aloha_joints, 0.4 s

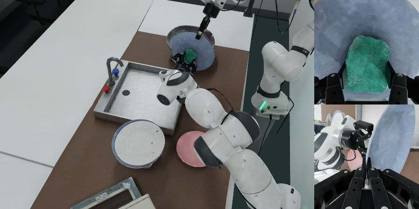R joints 34 -44 -35 -138 19 119 0, 433 -333 353, 25 66 -71, 5 -74 -67, 4. L joints -22 38 -38 -88 -95 138 -22, 463 -299 246, -12 -99 -4, 88 -13 46, 56. Camera 301 799 1192, 19 -60 -77, -96 -29 0
[-0.390, 0.666, -0.662, -1.539, -1.656, 2.404, -0.384, 0.64, 0.588, -0.770, -0.615, -2.409, 0.332, 2.084, -0.007, 0.05]

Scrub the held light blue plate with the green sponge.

[-0.404, 0.758, -0.644, -1.491, -1.618, 2.373, -0.346, 0.19, 0.588, -0.770, -0.614, -2.409, 0.332, 2.084, -0.007, 0.00]
